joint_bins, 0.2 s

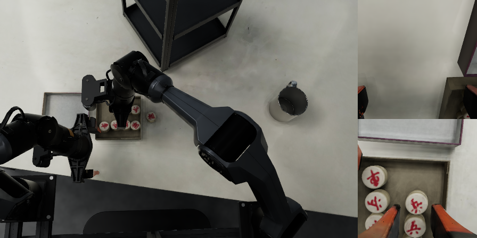R joints 48 132 -103 13 60 -53, 255 117 41, -6 20 -98, 99 16 -3, 35. L joints -33 73 -20 -30 36 -103, 127 157 29, 6 -31 -95, 99 13 2, 100. Camera -2 0 858, 28 -6 -96, 11 -99 9

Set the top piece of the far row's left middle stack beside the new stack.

130 133 121 127 130 131 89 128 128 128 128 128 128 255
